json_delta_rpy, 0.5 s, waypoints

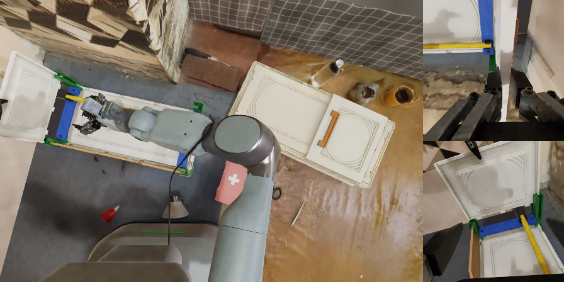R 478 271 343, 23 90 -37, 93 -31 -18, 101. L 510 517 368, 25 -6 -97, 22 98 0, 11. Camera 303 -199 1137, 9 2 -100, 0 -100 -2

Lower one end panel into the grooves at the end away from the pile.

{"right": {"position": {"x": -0.2, "y": 0.3, "z": 0.1}, "rotation": {"roll": 0.1, "pitch": -0.4, "yaw": 0.1}, "grip": 1.00}, "left": {"position": {"x": 0.7, "y": 0.1, "z": -15.7}, "rotation": {"roll": 0.0, "pitch": 0.1, "yaw": 0.1}, "grip": 0.00}}
